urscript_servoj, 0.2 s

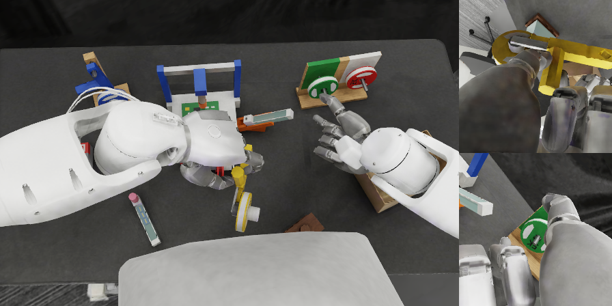R joints 64 -60 1 97 43 -36 -7, 529 -163 137, 74 67 -10, 11 3 99, 64, tips -47 -57 203, -46 -134 201, -16 -72 106, 1 -77 95, 21 -84 84. L joints 86 -49 -10 108 -105 11 16, 364 9 214, -7 -23 -97, 55 -82 16, 17, tips -42 82 195, -41 109 196, -17 71 106, 1 78 96, 18 81 87. Camera 158 26 840, 37 0 -93, -1 -100 0
servoj([1.1184, -1.0514, 0.0129, 1.6923, 0.7556, -0.6323, -0.1233]) # right
rq_move(84) # right
set_thumb([-0.047, -0.057, 0.203]) # right
set_index([-0.046, -0.134, 0.201]) # right
set_middle([-0.016, -0.072, 0.106]) # right
set_ring([0.001, -0.077, 0.095]) # right
set_little([0.021, -0.084, 0.084]) # right
servoj([1.5002, -0.8506, -0.1785, 1.8862, -1.8371, 0.1974, 0.2743]) # left
rq_move(211) # left
set_thumb([-0.042, 0.082, 0.195]) # left
set_index([-0.041, 0.109, 0.196]) # left
set_middle([-0.017, 0.071, 0.106]) # left
set_ring([0.001, 0.078, 0.096]) # left
set_little([0.018, 0.081, 0.087]) # left

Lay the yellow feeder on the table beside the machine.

servoj([1.2167, -1.1268, -0.0620, 1.7595, 0.5704, -0.4640, -0.4268]) # right
rq_move(158) # right
set_thumb([-0.043, -0.067, 0.201]) # right
set_index([-0.041, -0.121, 0.199]) # right
servoj([1.5882, -0.7335, -0.1900, 1.8263, -1.8586, 0.3471, 0.3511]) # left
rq_move(255) # left
set_thumb([-0.042, 0.081, 0.195]) # left
set_index([-0.041, 0.109, 0.195]) # left
